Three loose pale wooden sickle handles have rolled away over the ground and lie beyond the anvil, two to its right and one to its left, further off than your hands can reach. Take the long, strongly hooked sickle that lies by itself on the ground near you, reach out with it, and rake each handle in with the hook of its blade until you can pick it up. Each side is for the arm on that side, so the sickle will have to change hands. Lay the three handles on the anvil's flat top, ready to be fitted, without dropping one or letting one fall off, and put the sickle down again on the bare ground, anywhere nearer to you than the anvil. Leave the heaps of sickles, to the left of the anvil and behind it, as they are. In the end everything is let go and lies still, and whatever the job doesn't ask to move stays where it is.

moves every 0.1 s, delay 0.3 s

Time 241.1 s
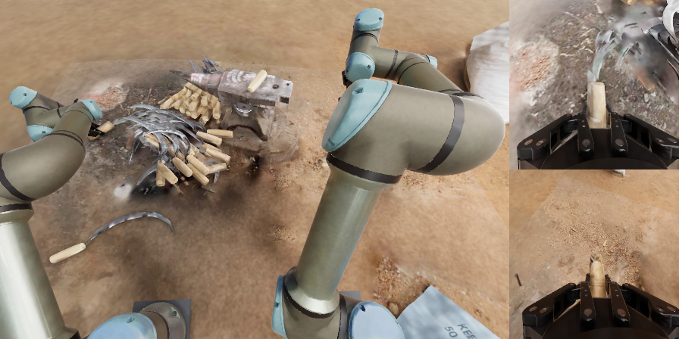C560 R601654427527596511543499409032 L322709423519593531565512425039

R435465502501485498490
R433470503501484498490
R429480503501484498490
R428485503501483498490
R425492503501482498490
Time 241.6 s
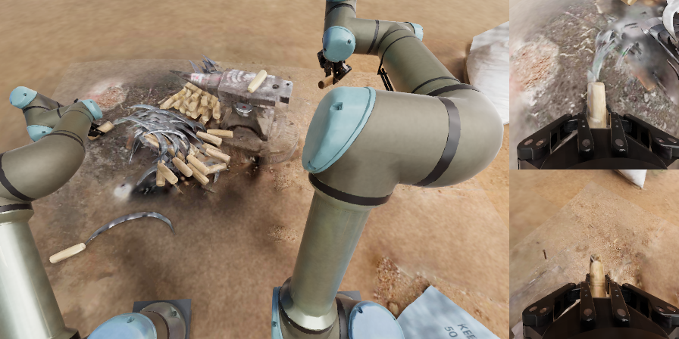C560 R573635428526595517561498420032 L322709423519593531565512425039

R424494504501482498490
R431498504501484499490
R439500504501486499490
R458500503500490499490
R471499502500493499490
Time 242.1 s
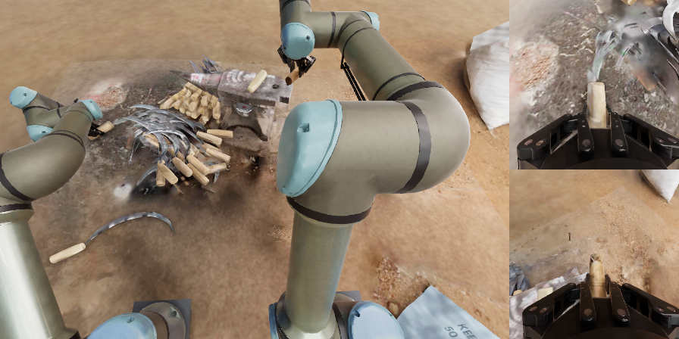C560 R540631429523594525580497440032 L322709423519593531565512425039

R489499500500497499490
R495499500
hold
hold
hold
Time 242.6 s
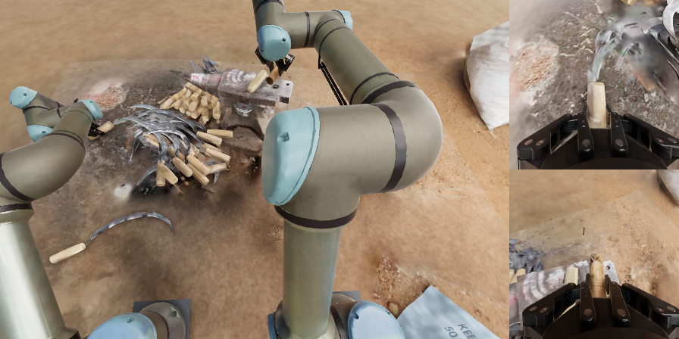C560 R524631430520594528587496450032 L322709423519593531565512425039

hold
R500507500 L499493498
R501515500 L499484497
R501526501 L499463494
R502531501 L500447493
R502525501 L511435493499498500490
R502516500 L522432495498496499490
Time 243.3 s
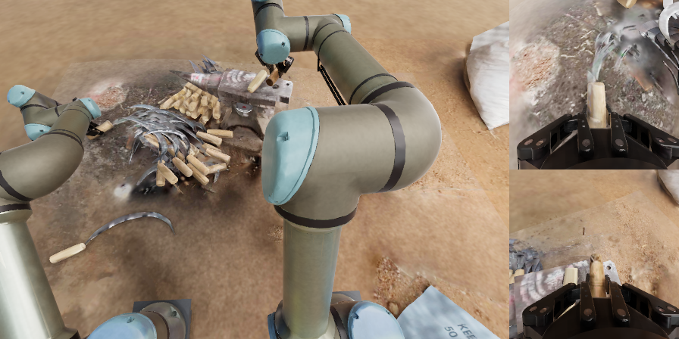C560 R524634430521594528587496450032 L322706423520593531565511425039

R501507500500500500521 L532429497497495499490
R501504499500500500521 L534428497497495499490
R501501500500500500521 L536429497497495500490
R501500500500500500516 L536429497497494500490
R500492499 L536429497498495499490
